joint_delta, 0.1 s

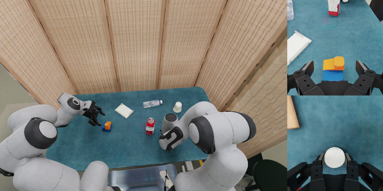R joints -12 11 21 -159 -22 167 71, 360 -162 23, -2 -2 -100, -100 -7 2, 39. L joints 76 29 -56 -125 -15 120 80, 483 313 142, -8 -67 -74, -99 10 2, 85. Camera -85 23 1083, 65 -2 -76, -2 -100 1

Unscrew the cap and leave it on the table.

R512520490507478521529461 L484519533518530517510501
